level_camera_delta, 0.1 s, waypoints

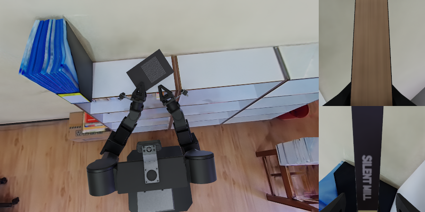R 0 831 378, -54 -34 77, 10 88 46, 52. L -96 828 394, 25 -46 85, -7 -89 -46, 27. Camera 1212, -1 95 31, 100 1 0

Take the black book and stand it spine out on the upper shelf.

R490495509501499500499 L500500500500501500473
